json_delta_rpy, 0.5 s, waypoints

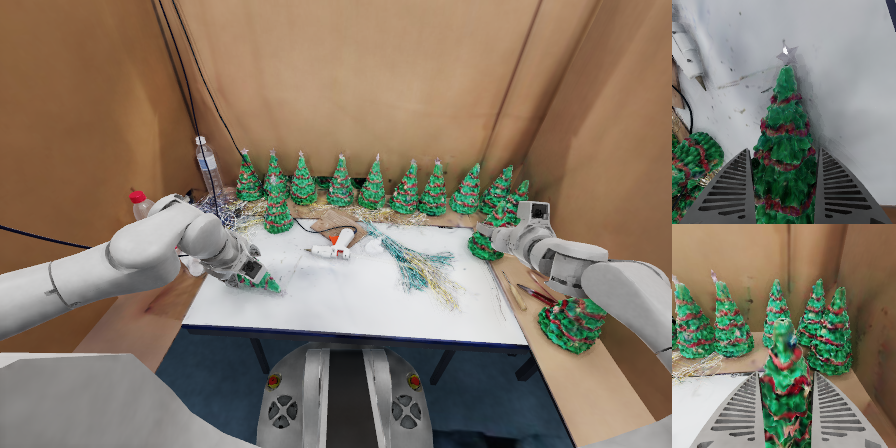R 371 -426 93, 87 -15 -47, -17 -99 0, 68. L 255 269 43, 50 5 -86, -76 49 -42, 86. Base. Camera -229 28 595, 77 0 -63, 0 -100 0

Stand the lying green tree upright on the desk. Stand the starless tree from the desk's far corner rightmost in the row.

{"right": {"position": {"x": -1.6, "y": 0.9, "z": 37.5}, "rotation": {"roll": 0.2, "pitch": 0.2, "yaw": -0.1}, "grip": 0.53}, "left": {"position": {"x": -1.1, "y": 1.0, "z": 44.7}, "rotation": {"roll": 0.1, "pitch": 0.3, "yaw": 0.1}, "grip": 0.67}}
